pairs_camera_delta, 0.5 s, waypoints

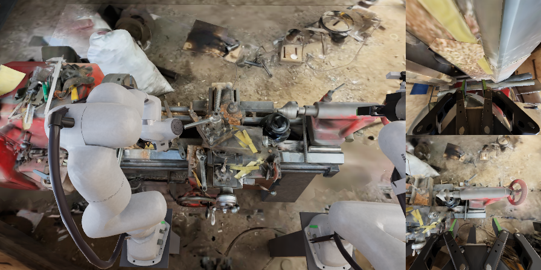R 586 -81 844, 4 -6 100, 100 0 -4, 88. L -322 12 1234, -64 13 76, -31 86 -41, 43. Camera 1129, -2 -45 -89

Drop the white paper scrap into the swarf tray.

L: position x=-18 y=+10 z=+12 rotation rx=-1.2 ry=-0.6 rz=-1.6 grip=-1
